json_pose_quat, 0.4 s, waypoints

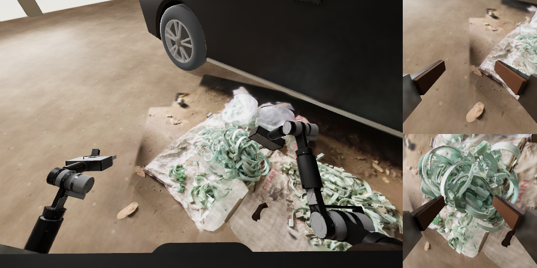R 726 -289 291, 44 17 -88, -35 -87 -34, 73. L 619 464 334, 72 0 -69, 1 -100 0, 74. Base. Camera 134 -1 1038, 67 0 -74, -1 -100 -1
{"right": {"position": [0.726, -0.289, 0.291], "rotation": [0.137, -0.947, 0.212, -0.199], "gripper": 0.073}, "left": {"position": [0.619, 0.464, 0.334], "rotation": [0.000, 0.920, 0.005, 0.393], "gripper": 0.074}, "base": [0.000, 0.000, 0.000]}

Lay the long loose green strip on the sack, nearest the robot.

{"right": {"position": [0.640, -0.459, 0.246], "rotation": [0.135, -0.913, 0.345, -0.171], "gripper": 0.074}, "left": {"rotation": [0.000, 0.920, 0.006, 0.392]}, "base": [0.000, 0.000, 0.001]}
